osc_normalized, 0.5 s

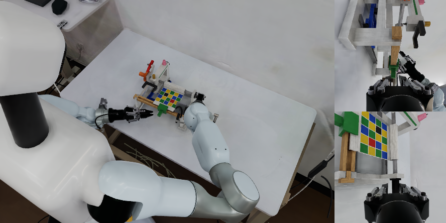R 630 -122 109, 71 31 -63, 65 4 76, 32. L 454 29 91, 55 -83 1, -1 0 100, 23. Camera -99 -422 1183, 46 30 -84, 52 -85 -2

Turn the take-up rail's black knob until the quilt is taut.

[0.007, -0.003, 0.005, -0.046, 0.508, 0.007, 0.29, 0.000, 0.000, 0.000, 0.000, 0.000, 0.000, 0.47]
